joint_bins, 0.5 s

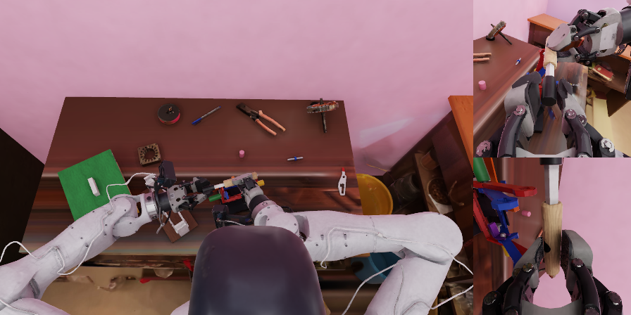R joints 17 -50 -14 -131 -63 -1 63, 439 -13 233, 77 40 -50, 47 16 87, 21. L joints 17 -24 2 -106 13 -32 19, 415 82 230, 31 -95 2, -92 -29 27, 17. Camera 78 14 1111, 45 -2 -90, -1 -100 1

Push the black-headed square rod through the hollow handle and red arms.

128 128 128 128 128 128 128 0 132 157 130 128 141 100 143 0
